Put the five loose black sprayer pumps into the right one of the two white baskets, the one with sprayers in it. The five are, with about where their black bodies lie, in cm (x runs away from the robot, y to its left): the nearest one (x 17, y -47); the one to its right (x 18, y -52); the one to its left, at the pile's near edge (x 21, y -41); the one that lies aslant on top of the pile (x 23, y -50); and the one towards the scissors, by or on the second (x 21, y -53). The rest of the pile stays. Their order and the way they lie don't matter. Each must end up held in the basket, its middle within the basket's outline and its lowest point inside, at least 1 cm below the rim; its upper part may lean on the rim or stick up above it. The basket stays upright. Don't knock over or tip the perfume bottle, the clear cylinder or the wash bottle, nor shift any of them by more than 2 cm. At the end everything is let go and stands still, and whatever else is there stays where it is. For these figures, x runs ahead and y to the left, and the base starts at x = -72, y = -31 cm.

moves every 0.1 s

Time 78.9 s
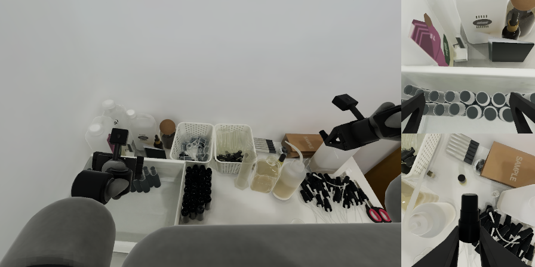C546 R599614348481588543594504533020e616575251 L441633348486566574598521500089e444605232

R450476533506491502500e502483534
R449484530506494502500
R447486531506496504500
R443489530506496506500
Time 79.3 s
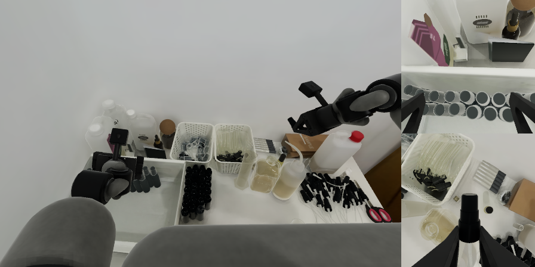C546 R574610361470584545589508545020e612574266 L441633348486566574598521500089e444605232

R444490530506497505500e479507534
R444493529505497504500e476507534
R443494529504497504500
R446503529503500503500
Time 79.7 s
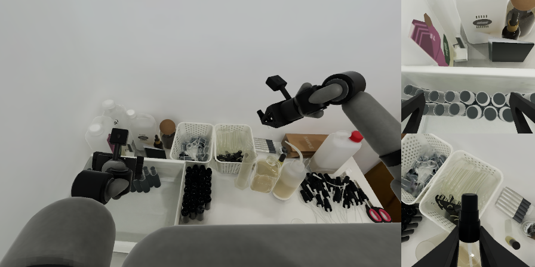C546 R552612371464581546587511548020e602579278 L441633348486566574598521500089e444605232

R446513527
R455529521498504498500
R462538518495507496500
R474545514493509494500e448521516
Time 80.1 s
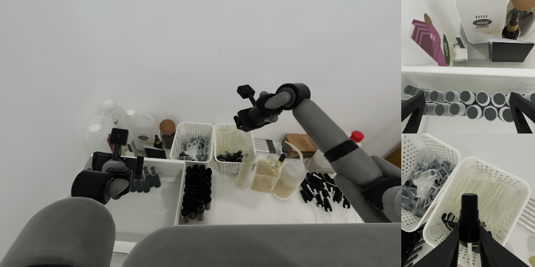C546 R537627379472585544591509541020e585585288 L441633348486566574598521500089e444605232

R480549510492509493500e448519512
R484553503490509493500
R489554500490510492500
R491541502492508494500
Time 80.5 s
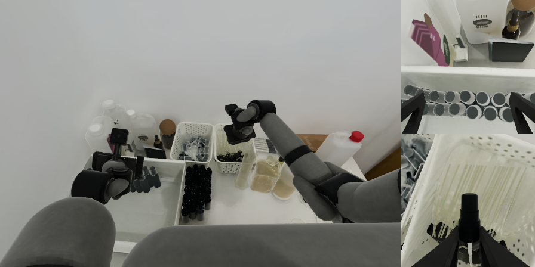C546 R534651379488593534596503528020e568590293 L441633348486566574598521500089e444605232

R489531503494506496500
R493516508497504497500e471498508
R494507507499503498500e474501504
R493502502
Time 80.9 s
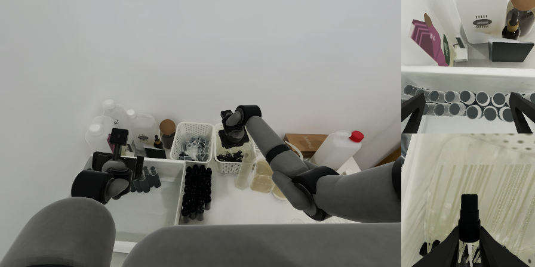C546 R532658382494595531597499523020e559589296 L441633348486566574598521500089e444605232

R496502498
hold
hold
hold
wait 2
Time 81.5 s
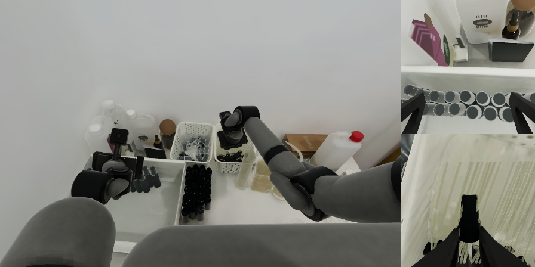C546 R531658381494595531597499522020e558589296 L441633348486566574598521500089e444605232

hold
hold
hold
R499499500500500500514
R499499500500500500513
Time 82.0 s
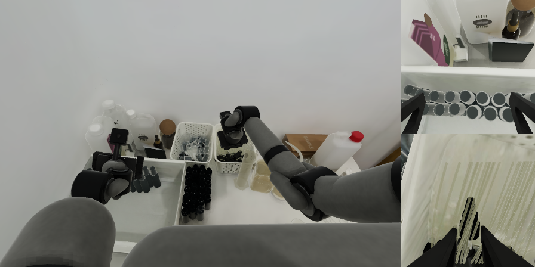C546 R531658381494595531597499522028e558589296 L441633348486566574598521500089e444605232

R499499499500500500508
hold
hold
hold
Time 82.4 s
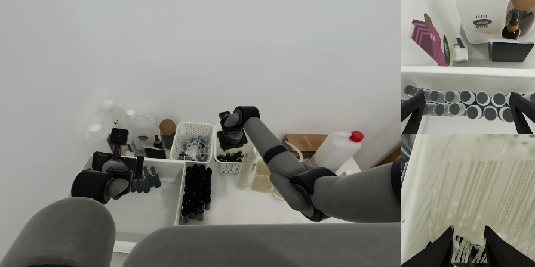C546 R531659381493595530597500522032e558589295 L441633348486566574598521500089e444605232

R501491500501498501500
R502483500503497502500
R505472500505495504500
R505468495506494505500e516513483
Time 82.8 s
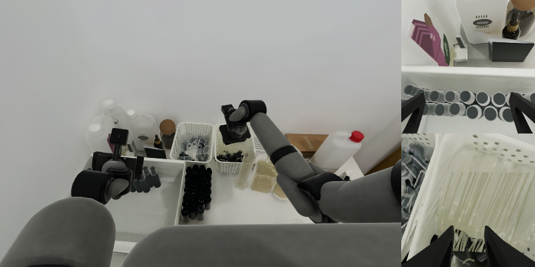C546 R531649382488593536596502527032e562591293 L441633348486566574598521500089e444605232

R506458494508492506500e520512482
R506452494508491507500
R514447494509490507500
R517444494509490508500
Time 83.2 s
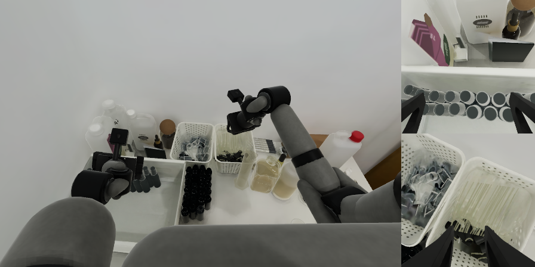C546 R533628380472585544591509540032e573593287 L441633348486566574598521500089e444605232

R528449490508492506500
R535453486506493504500
R545465482504496501500
R550477477
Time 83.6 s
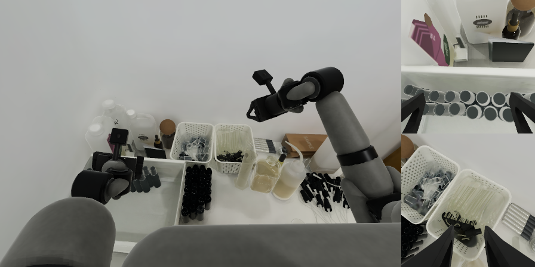C546 R548609375464579550587510548032e590589281 L441633348486566574598521500089e444605232

R554492473498500497500
R555498473497501495500e543479472
R556503473496502494500e541476471
R558502476497504493500
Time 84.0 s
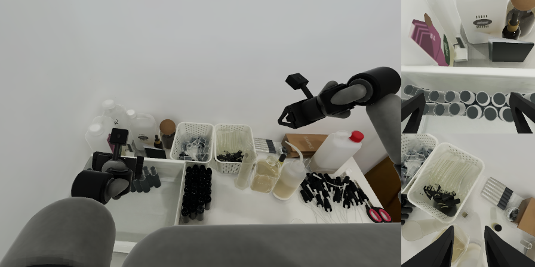C546 R571607364470583548589507544032e605582269 L441633348486566574598521500089e444605232

R556503475496504494500
R552505472496503495500e530473466
R551510470496504495500e525476463
R551516468496506493500
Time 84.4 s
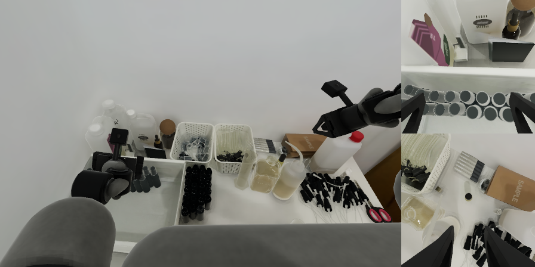C546 R591607356479586547592502538032e615575258 L441633348486566574598521500089e444605232

R542529464495508493500
R532538461495509493500
R525545461496512492500
R520547462497514492500e485522465
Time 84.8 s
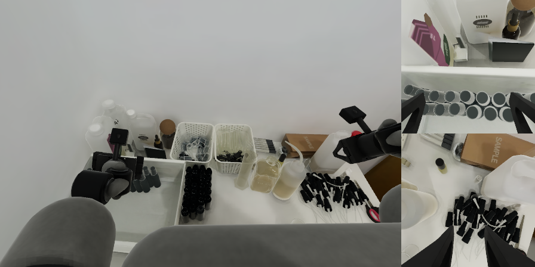C546 R608622340498590544597491522032e612581242 L441633348486566574598521500089e444605232

R510551462497515493500e480525468
R506551464498515493500
R501552467498515494500
R501553466498515494500
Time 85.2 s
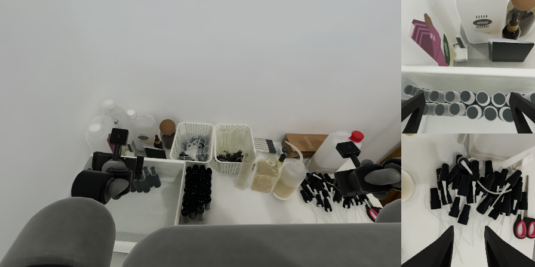C546 R612642326518590540598480502032e602592231 L441633348486566574598521500089e444605232

R501549476499515493500
R502548482500516492500e453533492
R498537493501514494500e452531500
R496528500502512497500
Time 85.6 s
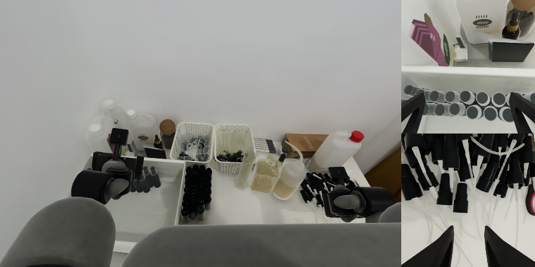C546 R613660318536588532593469483032e586603227 L441633348486566574598521500089e444605232

R497516506503507498500
R498509507503505498500
R498504505502502498500e486506504
R497501505
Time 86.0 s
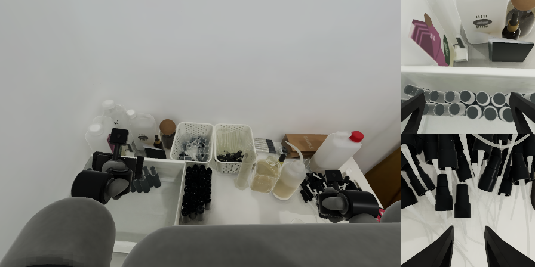C546 R613664318541586531591465476032e579607229 L441633348486566574598521500089e444605232

R497499505
R497499504
R497499504
R497499504
R497499503
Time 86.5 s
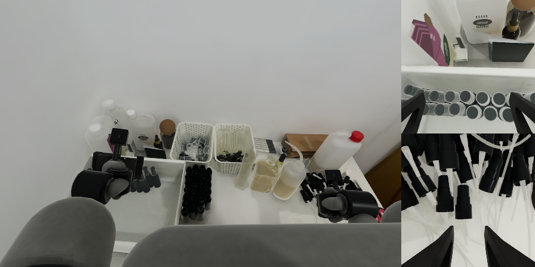C546 R613664319541586531591465476032e578607229 L441633348486566574598521500089e444605232

R498499503
R499499502
hold
hold
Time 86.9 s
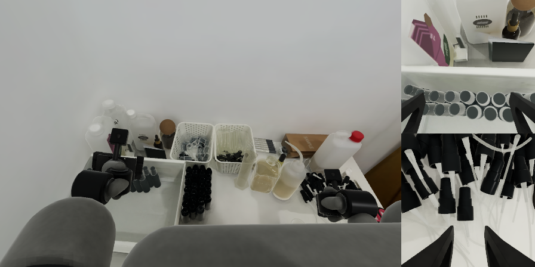C546 R613664319540586532591466476032e578607229 L441633348486566574598521500089e444605232

hold
R501505501499500502500
R503511502499500504500
R503508502
R503506501500500502500e490504504
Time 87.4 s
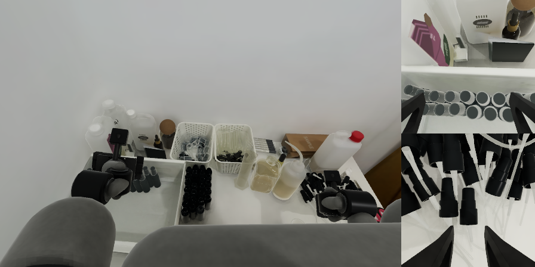C546 R613667320537587532592469477032e578608231 L441633348486566574598521500089e444605232

R503507502500500502500e488505505
R502508500500502503500
R503505499
R503504501500501501500
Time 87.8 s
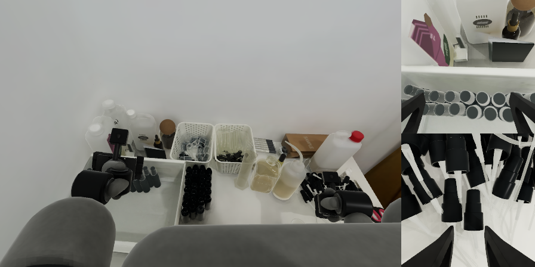C546 R613670321534588532593472477032e575609232 L441633348486566574598521500089e444605232

R504505501499500502500
R504506501e493502505
R505504501500500501500e491503504
R502502500500502502495
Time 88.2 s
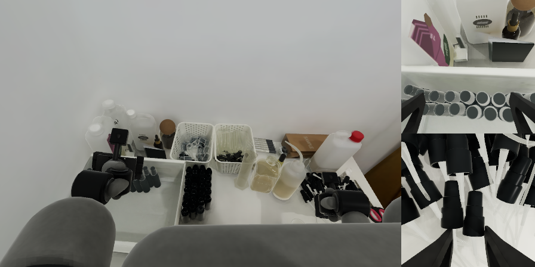C546 R613673322532589532594474477032e574610233 L441633348486566574598521500089e444605232

R503500499500502500495
R504498499500501499495
R503499498500501500495
R503499498500501500495
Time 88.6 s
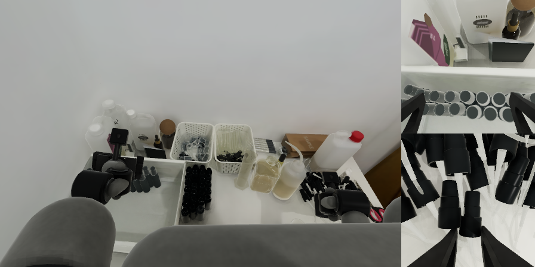C546 R614673322532589532594475477024e573610234 L441633348486566574598521500089e444605232

R503499498499500499495
R502499498499500500495
R501500498500500500495
R501499499500500500495
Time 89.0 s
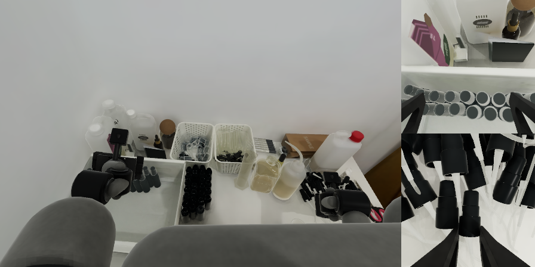C546 R614672322532589532594475476021e573610234 L441633348486566574598521500089e444605232

R501499499500500500508
hold
hold
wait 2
R499493499500498501500
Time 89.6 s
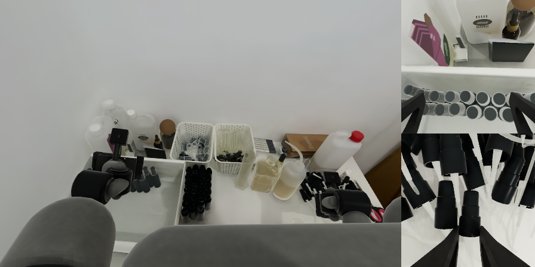C546 R614672322532589532594475476021e573610234 L441633348486566574598521500089e444605232

R499486499500497501500
R499472499500493502500
R496465498500490504500
R497453504500487504500
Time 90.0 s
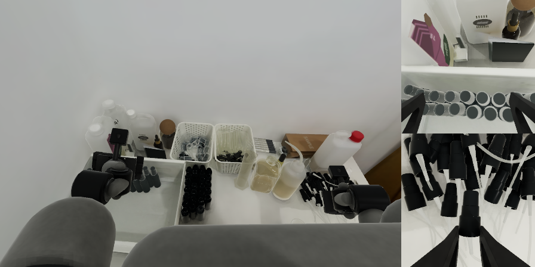C546 R613660322523590536597480487021e581606230 L441633348486566574598521500089e444605232

R494447509500485505500
R494442521502484505500
R494443530503484505500
R493442536503484505500
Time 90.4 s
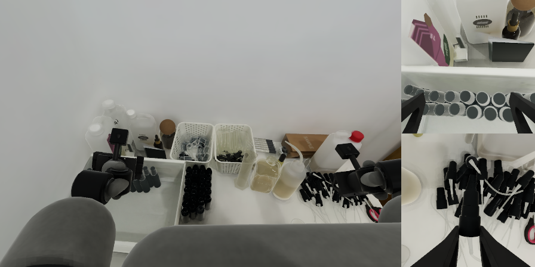C546 R610639330506591541599490508021e596597234 L441633348486566574598521500089e444605232

R494441537503484505500
R488444537504484505500
R484447537503485505500e533461533
R473455538503487506500e525466537
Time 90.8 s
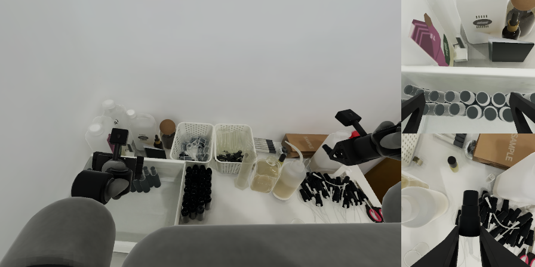C546 R603619343487589543596500529021e609585246 L441633348486566574598521500089e444605232

R470458542505488504500
R455471540505489506500
R451479537505492506500
R446486536505494506500
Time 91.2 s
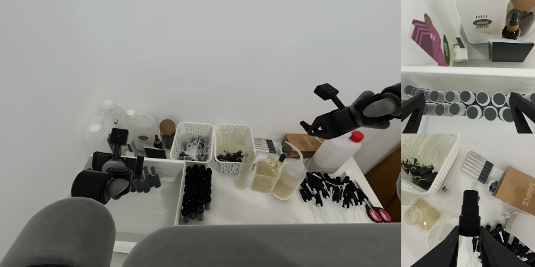C546 R585610358474585545590506543021e610580261 L441633348486566574598521500089e444605232

R445490534505496506500e482505536
R444494532505496505500e479505534
R443495533505496505500
R443504533504498504500
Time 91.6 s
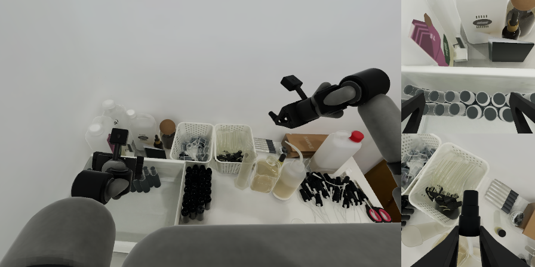C546 R563611369466582546587510548021e601584274 L441633348486566574598521500089e444605232

R445512532503500502500
R451527526499503500500e465508528
R458537523496505497500e462507526
R470547516493508494500
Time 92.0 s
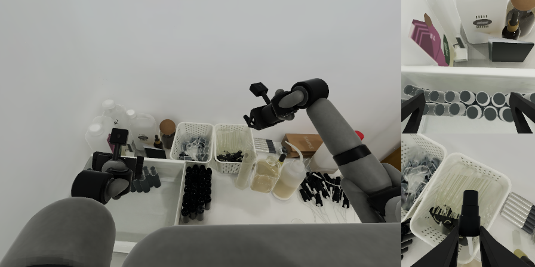C546 R548623378469584545590510543021e589587284 L441633348486566574598521500089e444605232

R476551512492509493500
R482553508492510492500
R486553506491509491500
R488543505493507493500
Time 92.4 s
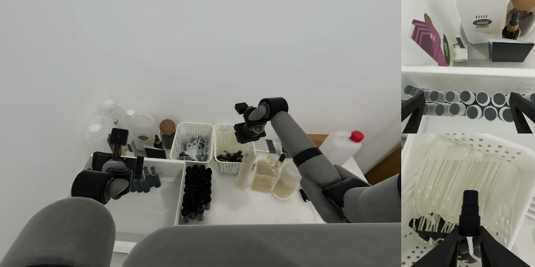C546 R542649380486593534596504528021e571591291 L441633348486566574598521500089e444605232

R489533505494506494500
R492519506497504496500e472497511
R491510506499502497500e477498507
R493502504
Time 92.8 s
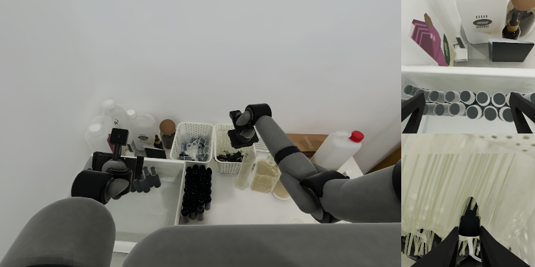C546 R540658381494595530597499522021e562590294 L441633348486566574598521500089e444605232

R495500501
R498497502
R499497502
R498497502
R498498502
R498498501
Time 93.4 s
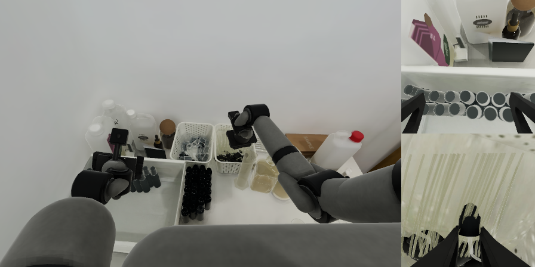C546 R540658381494595530597499522021e561590295 L441633348486566574598521500089e444605232

hold
hold
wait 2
R500499500500500500514
R500500500500500500510
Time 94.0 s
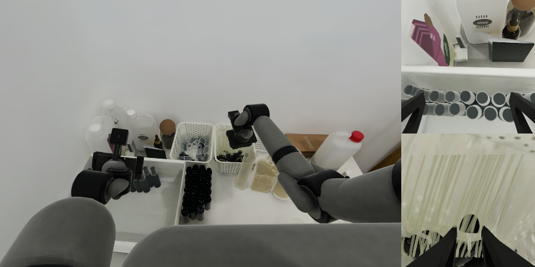C546 R539658382494595530597499522029e561590295 L441633348486566574598521500089e444605232

R500500500499500500505
hold
hold
R501498501
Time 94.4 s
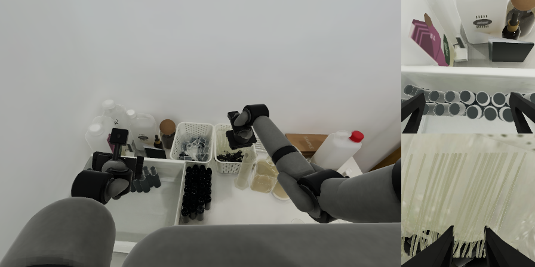C546 R539658381494595529597500522032e561590295 L441633348486566574598521500089e444605232

R501490500501499500500
R502483499502498501500
R503473497503498501500
R506470492503497500500
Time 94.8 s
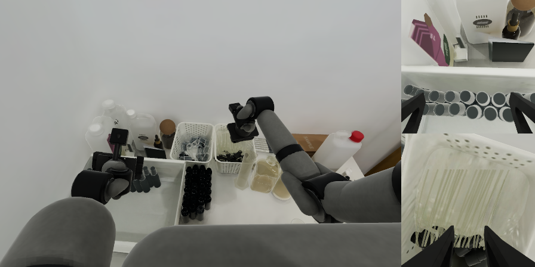C546 R539648383491593535597500525032e564591293 L441633348486566574598521500089e444605232

R505464490503496501500
R506458490504495501500e510507489
R506462492504496501514e507505491
R504470493503497502514
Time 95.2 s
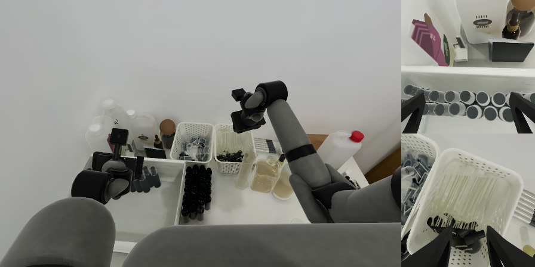C546 R539630381488590541595499531040e567593290 L441633348486566574598521500089e444605232

R506482493501498500523
R504488494500499501516
R506496497499500499509
R506497500
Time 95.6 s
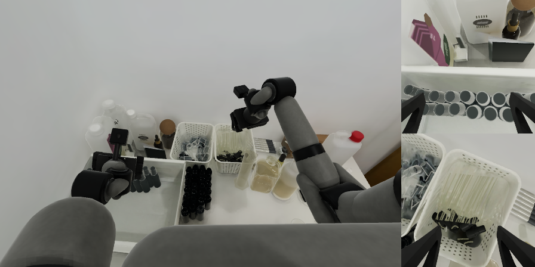C546 R539626379485590542594501533059e570593289 L441633348486566574598521500089e444605232

R504499500
R504501498
R503502498
R503502498
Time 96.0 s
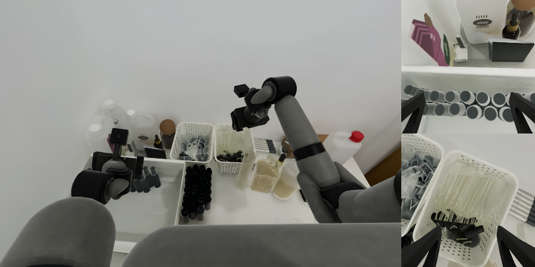C546 R540626379485590542594500533059e570593289 L441633348486566574598521500089e444605232

R503501498
R502500499
hold
hold
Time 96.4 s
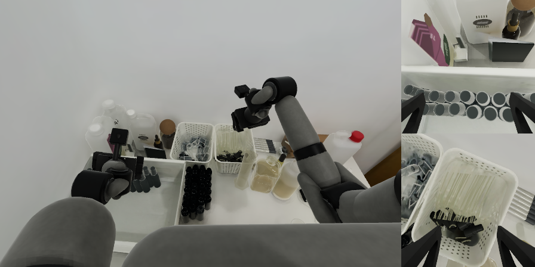C546 R540626379486590541594500533059e571592289 L441633348486566574598521500089e444605232

hold
hold
hold
hold
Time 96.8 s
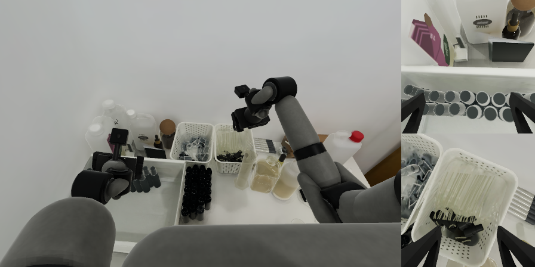C546 R540627379486590541594500533059e571592289 L441633348486566574598521500089e444605232

hold
hold
hold
hold
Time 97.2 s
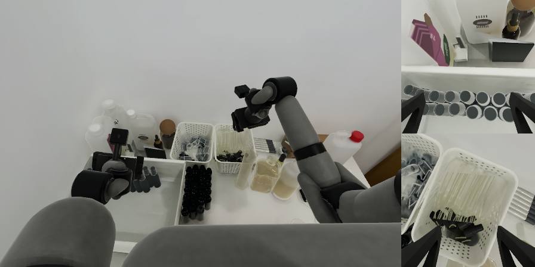C546 R540627379486590541594500533059e571592289 L441633348486566574598521500089e444605232

hold
hold
hold
hold
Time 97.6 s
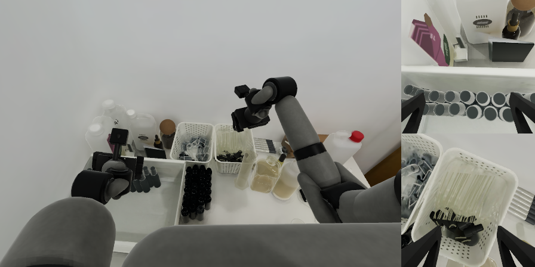C546 R540627379486590541594500533059e571592289 L441633348486566574598521500089e444605232

done
